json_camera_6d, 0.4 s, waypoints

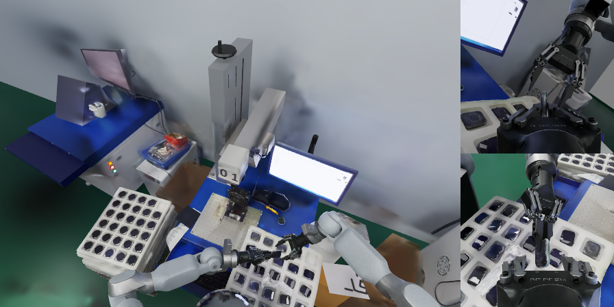R 223 460 1126, -63 59 50, -16 -73 67, 61. L 202 465 1126, 97 0 22, 21 28 -94, 11. Camera 1295, -1 -68 -73
{"right": {"position": [0.223, 0.460, 1.126], "rotation": [-0.759, -0.342, -0.555, -0.157, -0.730, 0.665], "gripper": 0.061}, "left": {"position": [0.202, 0.465, 1.126], "rotation": [0.063, -0.960, -0.274, 0.214, 0.281, -0.936], "gripper": 0.011}}

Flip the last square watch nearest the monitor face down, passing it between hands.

{"right": {"position": [0.224, 0.461, 1.126], "rotation": [-0.759, -0.342, -0.554, -0.158, -0.728, 0.667], "gripper": 0.062}, "left": {"position": [0.200, 0.465, 1.126], "rotation": [0.212, -0.378, -0.901, 0.082, 0.926, -0.369], "gripper": 0.000}}
